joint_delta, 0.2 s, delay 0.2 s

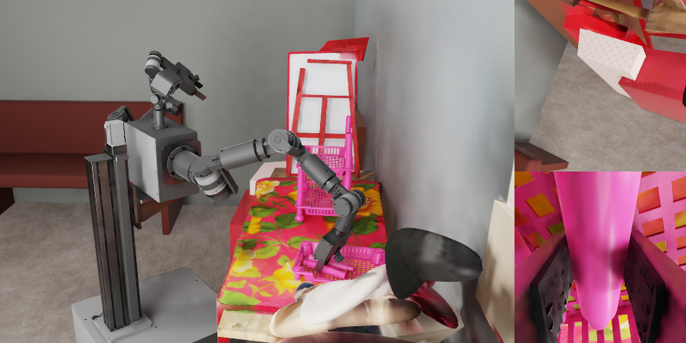R joints 30 44 43 57 26 80 -3, 327 -664 33, -11 36 -93, -94 -33 -1, 23. L joints -24 68 -56 -101 -64 137 -24, 484 407 438, 78 3 -63, -30 -86 -42, 86. Torso joints 410. Base. Head -47 33. Camera -753 -1817 947, 54 77 -34, 82 -58 0

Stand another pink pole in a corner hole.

R521504492504494505499495
